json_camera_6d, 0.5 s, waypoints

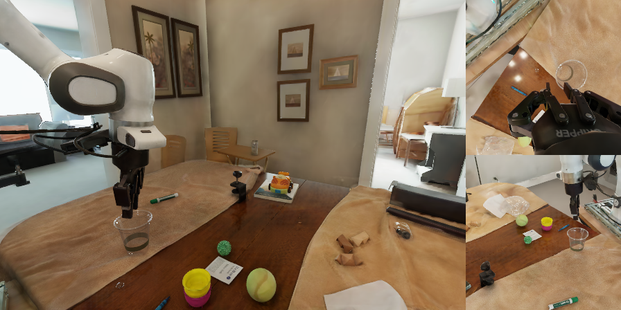R -245 129 540, -14 95 26, -9 -28 96, 38. Camera 435, -1 -96 -27
{"arm": {"position": [-0.245, 0.129, 0.540], "rotation": [-0.986, -0.109, -0.128, -0.094, -0.278, 0.956], "gripper": 0.038}}

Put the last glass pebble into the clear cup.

{"arm": {"position": [-0.249, 0.200, 0.500], "rotation": [-0.925, -0.374, 0.058, 0.177, -0.291, 0.940], "gripper": 0.042}}
